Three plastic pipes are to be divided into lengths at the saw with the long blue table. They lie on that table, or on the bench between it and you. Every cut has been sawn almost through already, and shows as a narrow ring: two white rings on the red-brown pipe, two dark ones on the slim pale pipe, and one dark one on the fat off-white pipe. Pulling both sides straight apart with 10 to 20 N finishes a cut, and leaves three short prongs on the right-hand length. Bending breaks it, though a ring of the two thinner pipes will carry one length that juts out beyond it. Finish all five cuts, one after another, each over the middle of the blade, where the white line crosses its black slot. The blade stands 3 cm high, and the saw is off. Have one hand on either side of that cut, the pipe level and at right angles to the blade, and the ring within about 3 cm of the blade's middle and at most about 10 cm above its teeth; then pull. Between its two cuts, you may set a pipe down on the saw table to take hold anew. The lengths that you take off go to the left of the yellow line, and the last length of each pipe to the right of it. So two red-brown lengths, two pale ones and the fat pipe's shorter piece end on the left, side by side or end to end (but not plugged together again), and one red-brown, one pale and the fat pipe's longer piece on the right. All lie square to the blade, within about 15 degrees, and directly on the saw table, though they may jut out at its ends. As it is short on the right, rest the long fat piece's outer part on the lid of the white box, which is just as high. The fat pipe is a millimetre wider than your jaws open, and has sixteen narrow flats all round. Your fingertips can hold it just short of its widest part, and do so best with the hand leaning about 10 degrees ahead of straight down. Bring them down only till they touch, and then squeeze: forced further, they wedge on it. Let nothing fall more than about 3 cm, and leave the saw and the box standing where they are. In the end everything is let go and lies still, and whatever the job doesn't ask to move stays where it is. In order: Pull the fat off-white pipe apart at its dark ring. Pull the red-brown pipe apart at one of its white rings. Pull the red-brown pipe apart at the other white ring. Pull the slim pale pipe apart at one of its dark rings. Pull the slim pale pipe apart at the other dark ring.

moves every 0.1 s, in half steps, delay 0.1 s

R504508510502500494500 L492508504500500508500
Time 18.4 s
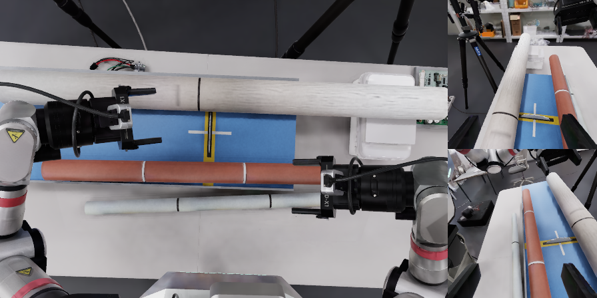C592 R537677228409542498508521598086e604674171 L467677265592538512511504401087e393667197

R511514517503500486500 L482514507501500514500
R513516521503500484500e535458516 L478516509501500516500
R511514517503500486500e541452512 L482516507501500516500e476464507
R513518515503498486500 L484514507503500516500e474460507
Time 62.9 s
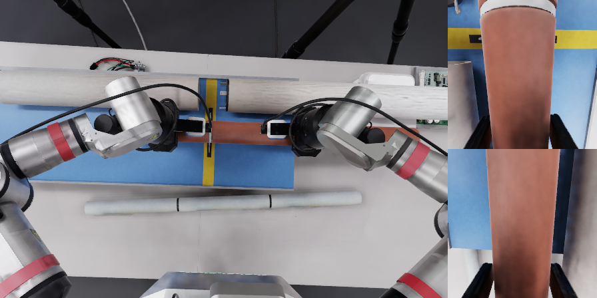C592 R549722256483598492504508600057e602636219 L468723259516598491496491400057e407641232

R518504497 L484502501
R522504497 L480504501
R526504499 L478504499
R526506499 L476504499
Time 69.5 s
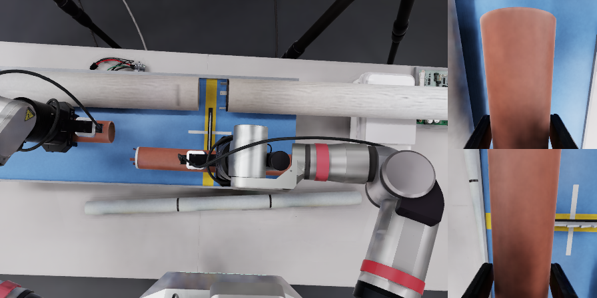C592 R501723238484598492505508600057e573646234 L405723259516598490495491401057e384628211

R474500491 L466498502
R474500491 L466500502e496508490
R476500491 L468500502e496508490
R476502493 L470502500
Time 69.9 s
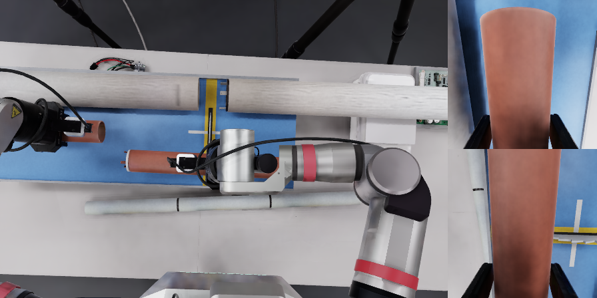C592 R496723236484598492505508600057e568646235 L398723259515598491496491400057e384629210

R474502493 L470500500
R474502491e470490508 L468500500
R474502491e470488508 L468502500
R474502491 L470502500
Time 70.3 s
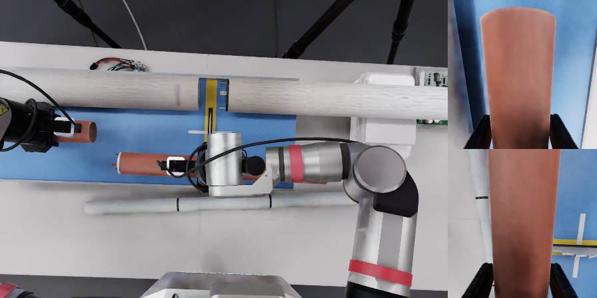C592 R490723235484598493505508600057e563646236 L392723259515598491496491400057e383629209

R478500493 L474500501
R482506495 L478506501
R482510495 L478510499
R482512493 L478512499
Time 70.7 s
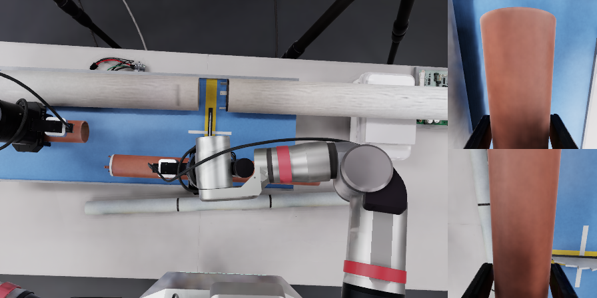C592 R486724233484598493505508600057e558647236 L388724259515598491496491400057e383630209

R484512493 L480510501
R490508495 L488508501
R494510496 L490510499
R496514498 L492512498
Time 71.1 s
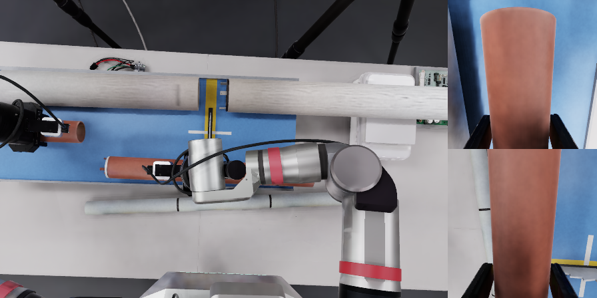C592 R483726233484598493505508600057e555648236 L385726259515598490496491400057e384632210

R496516496 L492512500
R496514496 L492512500
R498512496 L492512500
R498512498 L494510500
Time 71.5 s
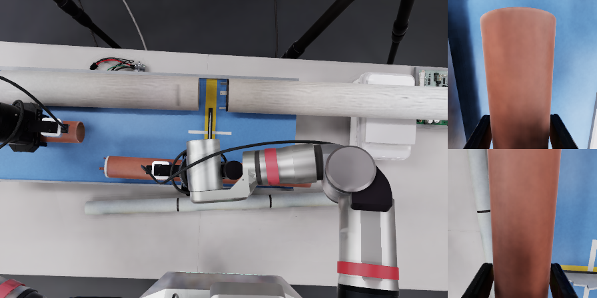C592 R482728232484598493505508600057e554650236 L384729259516598491496491400057e384634210

R498512498 L494510498
R498510496 L494510498
R498506496 L494506498
R500506498 L496504500
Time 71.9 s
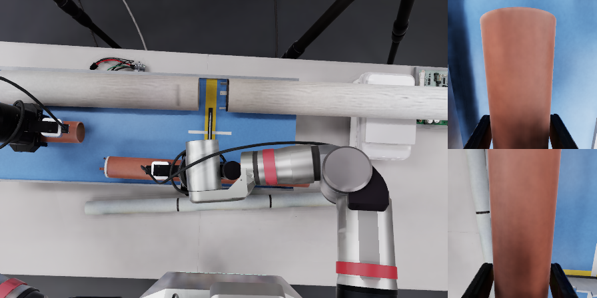C592 R481730232484598493505508600057e553651235 L384730259516598491496491400057e385635210

R500508500 L496506500
R500508498 L498508498
R500508498 L496506498
R502508498 L496506498
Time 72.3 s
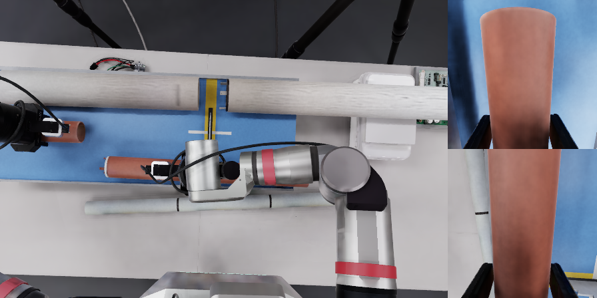C592 R481731232484598493505508600057e553651235 L383731259516598491496491400057e385636211

R502508498 L496506500
R500508498 L496508500
R500508498 L496508498
R500508498 L496506498
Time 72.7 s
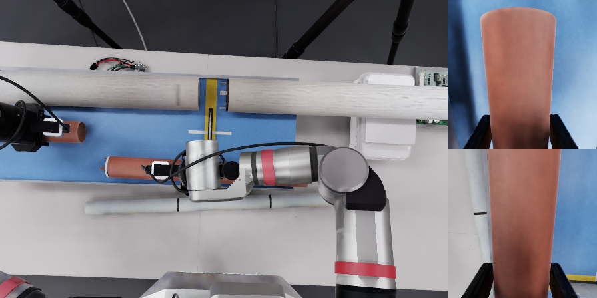C592 R481732232484598493505508600057e553652235 L383732259516598491496491400057e385637211

R500508498 L496506498
R500506498 L496506500
R502506498 L496506498
R502506498 L496504498
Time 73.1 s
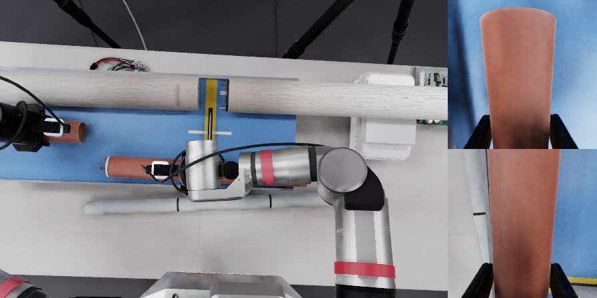C592 R481733232484598493505508600057e552652234 L383733259516598491496491400057e386638211

R502504498500498500522 L496504498500500500522
R502504498500498500522 L496504498500500500522
R502504498500500498518 L498502500500500502518
hold
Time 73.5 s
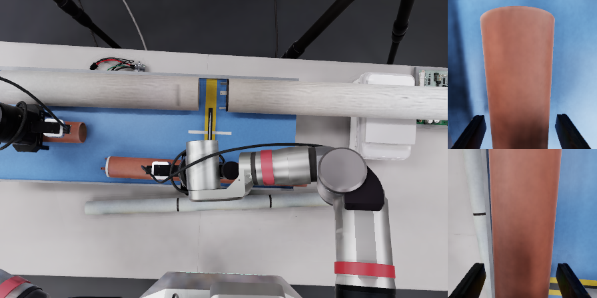C592 R481733232484598493504508600077e552653234 L383734259516598491496491400077e386638211

hold
hold
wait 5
R500492502 L500488500
R500484502 L500476500
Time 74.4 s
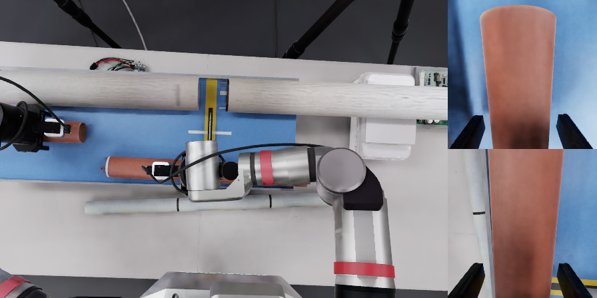C592 R481733232485599493505508600077e552652235 L383733259515598491496491400077e385637211

R498478500 L498470500
R498480500 L500472500
R498478500 L502472500
R500474502 L506470500
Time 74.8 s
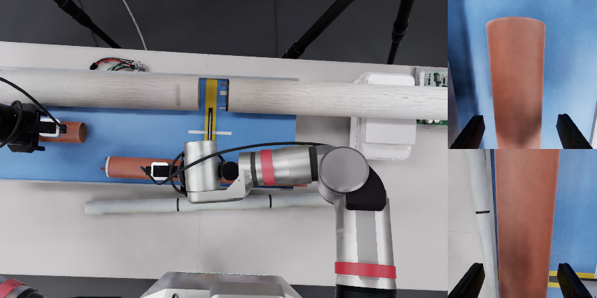C592 R481730232485599492505508600077e552650235 L383728259515598491496491400077e384633210

R498472502 L506470500
R498480502 L504478500
R502480500 L510482497
R506478500 L518480495
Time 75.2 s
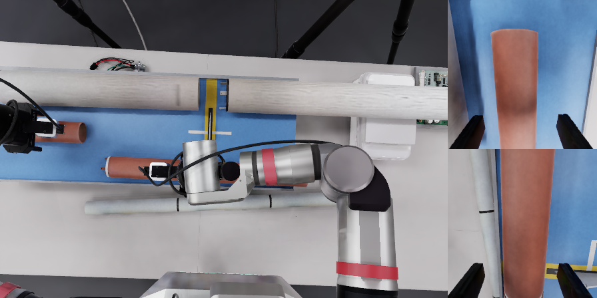C592 R482725232485599492505508600077e553648236 L384723258515598490496491400077e383630208

R504478502 L518480495
R506482502 L520488493
R510484499 L524494493
R512486499 L528496491
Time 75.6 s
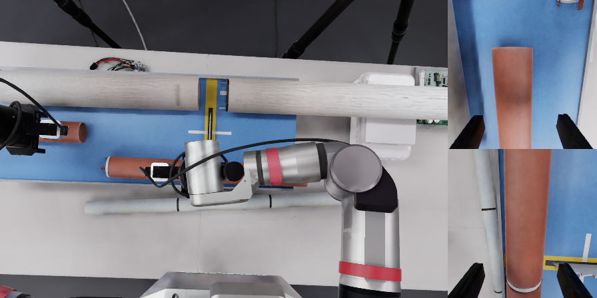C592 R483722232485599493505508600077e555646237 L389720257515598491496491400077e382627207

R506490500e508480506 L518498491
R504494502e506480506 L518500491
R508496502 L521500489
R510498499 L525500487
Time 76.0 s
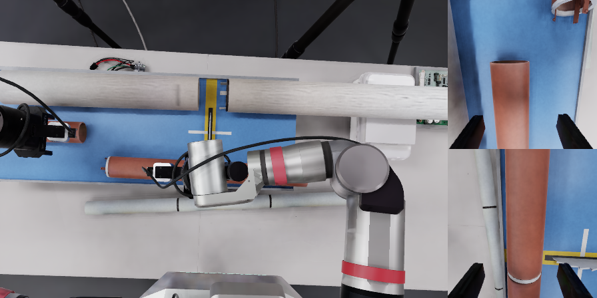C592 R485720232485599493505508600077e556643237 L393720256515598491496492400077e382625206

R508498500 L523500487
R508498500 L525502487
R508496498 L525502487
R508496498 L525502487
